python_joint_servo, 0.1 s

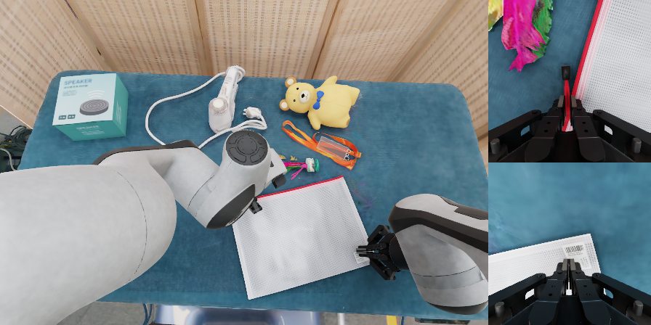R joints 7 8 -21 -157 55 150 -23, 340 -314 25, 5 36 -93, -100 -2 -6, 1. L joints -11 23 -16 -132 14 153 -26, 462 1 30, 0 0 -100, -84 -54 0, 6. Camera 280 -4 754, 36 2 -93, 6 -100 0
right.servo_j([0.116, 0.135, -0.375, -2.748, 0.954, 2.619, -0.405])
right.gripper.move(0.001)
left.servo_j([-0.189, 0.408, -0.277, -2.299, 0.244, 2.679, -0.448])
left.gripper.move(0.006)

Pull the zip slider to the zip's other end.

right.servo_j([0.125, 0.089, -0.398, -2.763, 0.821, 2.603, -0.292])
right.gripper.move(0.041)
left.servo_j([-0.192, 0.409, -0.272, -2.300, 0.242, 2.682, -0.443])
left.gripper.move(0.022)
